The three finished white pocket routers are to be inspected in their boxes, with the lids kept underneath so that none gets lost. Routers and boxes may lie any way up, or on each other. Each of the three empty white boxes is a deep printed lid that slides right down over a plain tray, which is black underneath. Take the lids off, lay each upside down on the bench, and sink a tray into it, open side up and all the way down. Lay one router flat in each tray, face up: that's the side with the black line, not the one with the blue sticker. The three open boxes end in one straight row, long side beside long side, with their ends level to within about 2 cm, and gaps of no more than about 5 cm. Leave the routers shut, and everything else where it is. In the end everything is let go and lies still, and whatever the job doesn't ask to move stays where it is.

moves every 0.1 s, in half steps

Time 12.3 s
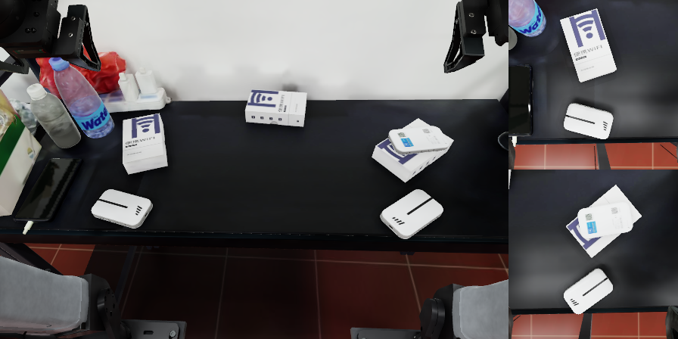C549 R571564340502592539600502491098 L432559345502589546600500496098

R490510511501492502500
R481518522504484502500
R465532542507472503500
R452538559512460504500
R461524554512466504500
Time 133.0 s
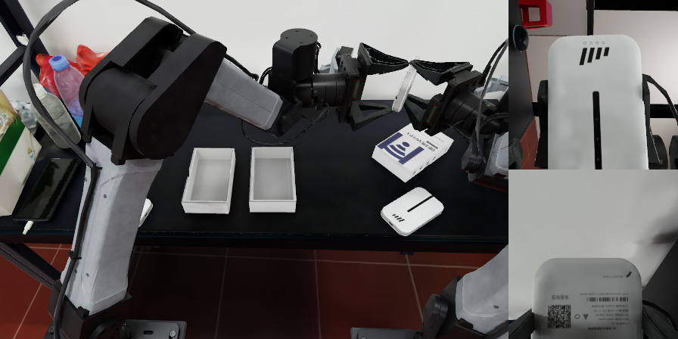C549 R564589374447504585498600494063 L556589366600503503503400503089

R497496499 L519500471500508500500
R497496499 L511500481
R497496499 L503500491
R499496498 L503500493
L501500494500502500494
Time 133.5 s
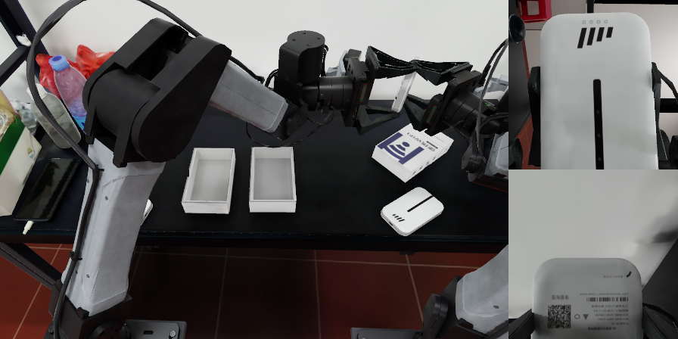C549 R564589374447504585498600494063 L559589363600503500503400503088

L501500494500502500494
L501500494500502500488
L501500494500502500488
L503500493500502500488
L501500494500502500488
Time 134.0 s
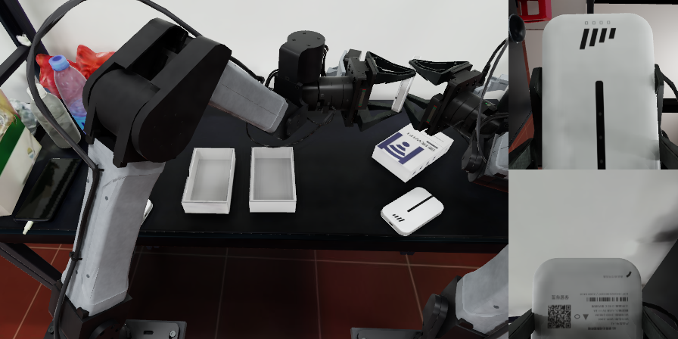C549 R563589374446504584499600495063 L559589363600503500503400502068

L502500496500500500488
L502502496498500501489
L502506496497500502492
L501506494497502502494
L501506494497502502494
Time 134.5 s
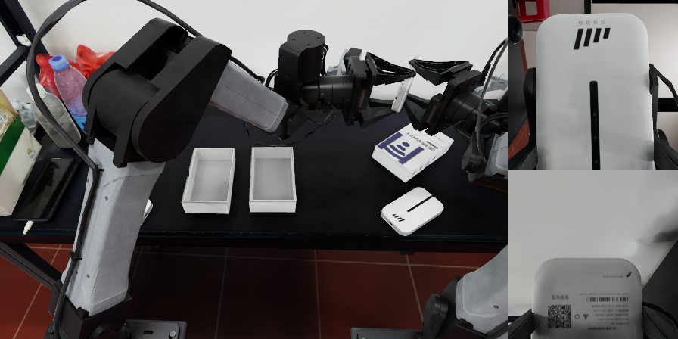C549 R563589374446504584499600495063 L559589363600502500502400502063

R501500502500500500535 L501506494497502502504
R501500502500500500535 L502506496
R500502500498500501522 L501504497
R499510498
R499514498493500504500 L499494498
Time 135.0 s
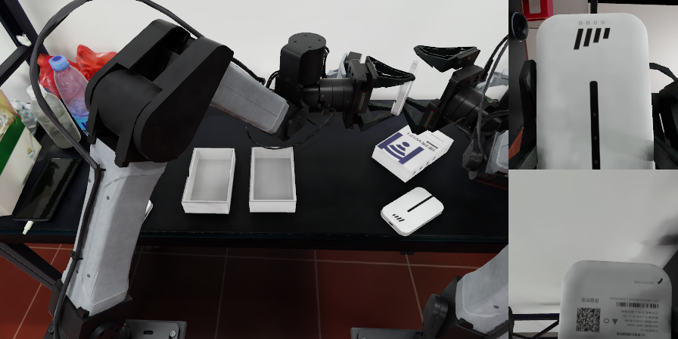C549 R564587374446502584500600498097 L559591363600504500504400504063

R498514497493500504500 L499492498
R505514497493502504500 L497492502
R509514496493504504500 L493492504503498498500
R525516494493508504500 L482492512503496501500
R538516492493512504500 L469492518505492504500
R550516489491516497500 L454500518508490512500
R555516489487520491500 L441508516509486521500
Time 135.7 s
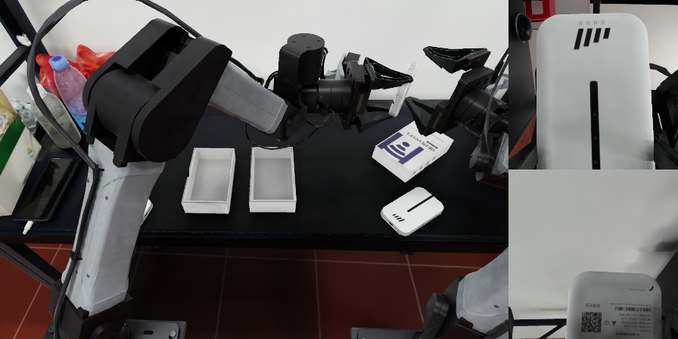C549 R567587374449503586501600497097 L558591363600505500505400503063

R538520490478518481500 L432512506513484535500
R519530493468516476500 L434500493520484539500
R506550491457514473500 L439488475528488544500
R502572489447514473500 L439492468530490547500
R497588485439514472500 L436508467528490551500
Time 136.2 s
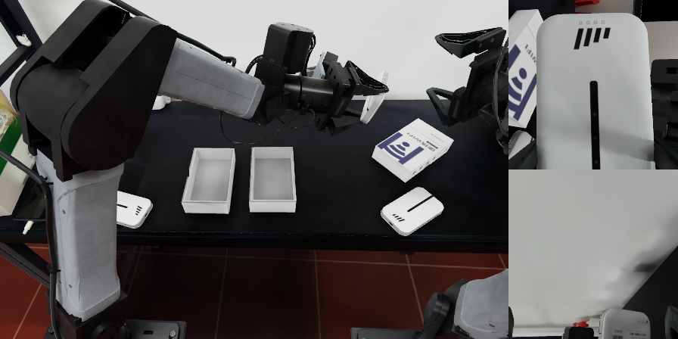C549 R572583373460519590521597489097 L547594362594531512532405498063

R495592482436516470500 L435524466526488555500
R497590476436516467500 L434528464523488559500
R499586472438516466500 L433524467523488559500
R501584468438516466500 L431516471527488556500
R502582466437518465500 L428512473526488555500
